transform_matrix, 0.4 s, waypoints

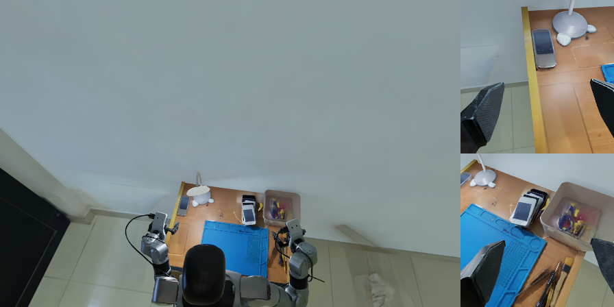R 236 -281 212, 73 32 -60, 36 -93 -5, 82. L 303 207 115, 76 -23 -61, -27 -96 3, 82. Camera -104 -45 1241, 57 -2 -82, -1 -100 2
right matrix: 0.573 0.365 0.734 0.236 0.184 -0.930 0.318 -0.281 0.799 -0.047 -0.600 0.212; gripper: 0.082
left matrix: 0.591 -0.267 0.761 0.303 -0.137 -0.963 -0.231 0.207 0.795 0.032 -0.606 0.115; gripper: 0.082

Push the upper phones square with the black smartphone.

right matrix: 0.562 0.178 0.808 0.327 0.077 -0.984 0.163 -0.184 0.823 -0.029 -0.567 0.132
